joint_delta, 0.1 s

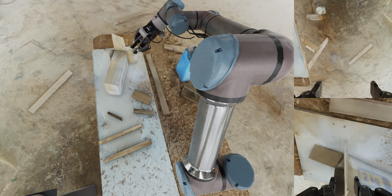R joints 85 -56 81 -104 -50 -108, 675 -128 136, -9 65 -75, -99 -16 -2, 36. L joints 72 -126 113 -104 -82 -16, 378 432 433, 47 -1 -88, 0 100 -1, 88. Camera 73 -13 773, 41 -17 -89, -21 -97 9

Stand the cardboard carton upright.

R505503511482503508499
